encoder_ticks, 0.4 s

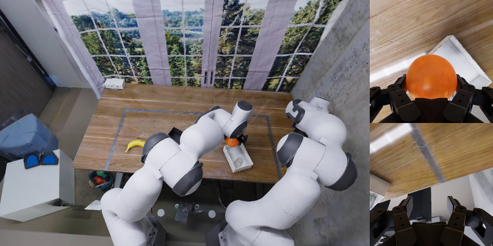R joints -35 26 2 -102 -5 95 -50, 411 -540 154, -49 23 -84, -43 -90 1, 56. L joints -54 31 11 -97 -10 129 -61, 475 -234 141, -1 -4 -100, -39 -92 4, 71. Camera -91 20 1156, 55 3 -83, 6 -100 1
1654,2339,2070,884,1990,3132,1477,56,1429,2404,2169,943,1939,3511,1349,71

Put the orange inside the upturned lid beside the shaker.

1654,2339,2070,884,1990,3132,1477,56,1400,2430,2176,998,1960,3469,1286,31
